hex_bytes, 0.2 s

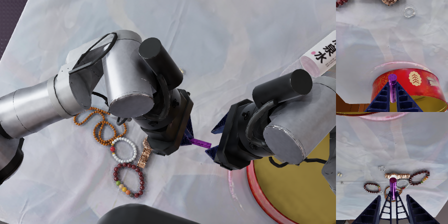R 84 925 235, -32 94 10, -31 0 -95, 38. L 40 959 249, 32 94 -11, 31 1 95, 10. Camera 1092, 0 95 30, 100 0 0

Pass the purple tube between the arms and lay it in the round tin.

7F17F48A1800800800A4E800800800800800800FFF
